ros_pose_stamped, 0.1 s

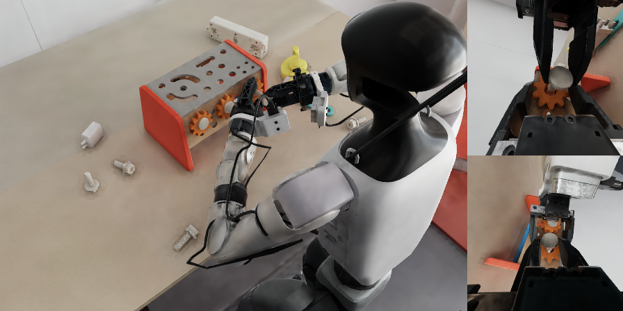R 303 -22 124, 37 91 -19, 1 20 98, 25. L 341 -14 124, 66 -75 5, -15 -20 -97, 54. Camera -220 415 780, 52 -35 -78, -55 -83 0
right_pose: {position: {x: 0.3032, y: -0.0217, z: 0.1241}, orientation: {x: 0.124, y: 0.760, z: 0.621, w: 0.145}}
right_gripper: {position: 0.0253}
left_pose: {position: {x: 0.3405, y: -0.0144, z: 0.1242}, orientation: {x: -0.323, y: 0.609, z: -0.703, w: 0.172}}
left_gripper: {position: 0.0535}

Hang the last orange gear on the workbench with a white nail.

right_pose: {position: {x: 0.3122, y: -0.0207, z: 0.1258}, orientation: {x: 0.123, y: 0.758, z: 0.623, w: 0.147}}
right_gripper: {position: 0.0092}
left_pose: {position: {x: 0.3405, y: -0.0144, z: 0.1241}, orientation: {x: -0.323, y: 0.609, z: -0.703, w: 0.172}}
left_gripper: {position: 0.0402}
